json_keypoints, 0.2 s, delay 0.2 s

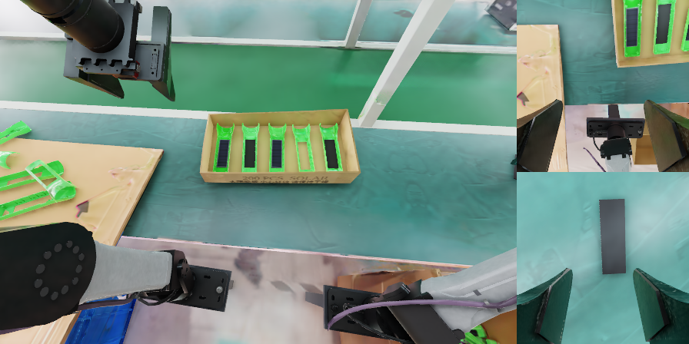R 390 -637 53, 58 -32 -75, -44 -90 3, 64. L 277 258 312, 44 1 -90, 3 -100 0, 87. Camera 23 28 549, 46 8 -88, 13 -99 -2
{"right": {"points": [320.0, -599.0, 143.3, 408.3, -599.3, 51.8, 370.9, -674.7, 54.8]}, "left": {"points": [223.7, 256.8, 419.3, 278.3, 204.9, 311.6, 275.6, 311.9, 311.9]}}

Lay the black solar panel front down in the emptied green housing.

{"right": {"points": [319.0, -610.3, 144.1, 408.4, -609.3, 53.5, 372.1, -685.6, 56.4]}, "left": {"points": [223.6, 256.7, 419.4, 278.2, 204.8, 311.7, 275.5, 311.8, 311.9]}}
